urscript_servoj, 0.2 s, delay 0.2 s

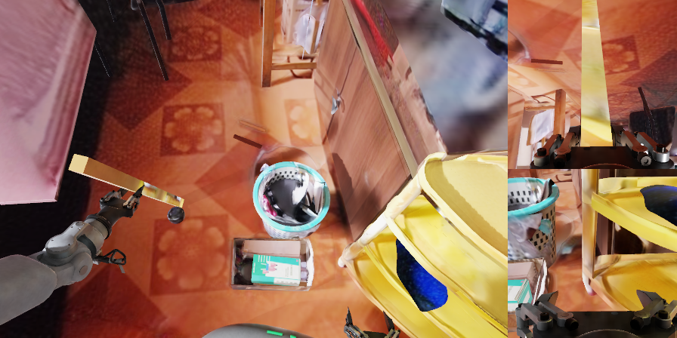R joints -111 75 29 124 10 -16 1, 307 -210 242, 82 13 -56, 15 -99 -1, 97. L joints 33 14 47 -110 91 24 9, 453 502 393, 89 -1 -46, 1 100 0, 33. Camera 108 66 1246, 49 12 -86, 24 -97 0
servoj([-1.9304, 1.3144, 0.5106, 2.1673, 0.1678, -0.2837, 0.0144]) # right
rq_move(0) # right
servoj([0.5763, 0.2447, 0.8154, -1.9275, 1.5798, 0.4273, 0.1636]) # left
rq_move(167) # left

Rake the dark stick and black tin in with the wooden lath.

servoj([0.5221, 0.2630, 0.7150, -1.9416, 1.5323, 0.2800, 0.1551]) # left
rq_move(255) # left
